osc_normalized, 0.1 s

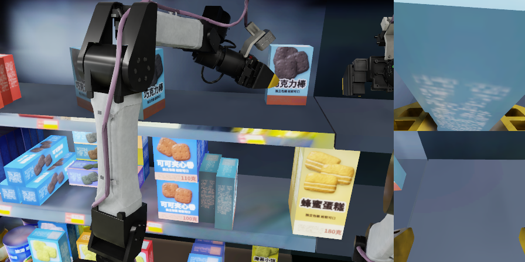R 274 -248 319, 84 3 -55, 4 -100 0, 94. L 381 -46 307, 23 -90 -37, -97 -26 1, 37. Camera -401 4 487, 91 15 -38, 16 -99 0

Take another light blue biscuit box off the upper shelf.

[0.000, 0.000, 0.000, 0.000, 0.000, 0.000, -1.00, -0.014, 0.005, 0.043, -0.007, -0.008, -0.009, 0.47]
